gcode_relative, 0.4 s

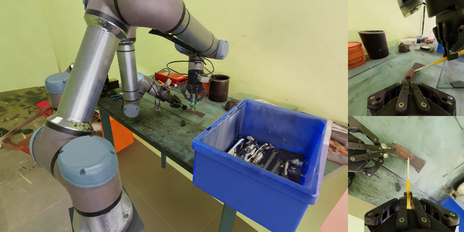R 522 -15 84, -28 -32 -90, 76 -66 0, 11. L 562 114 17, 67 -52 -53, -61 -79 0, 0. Camera -23 -685 503, 48 74 -48, 84 -54 1

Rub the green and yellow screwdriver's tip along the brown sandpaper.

T1 G91 G1 X-7.3 Y20.8 Z-0.6 A-0.3 B0.0 C0.0 S0.0
T2 G91 G1 X0.0 Y0.0 Z0.0 A0.0 B0.0 C0.0 S0.0
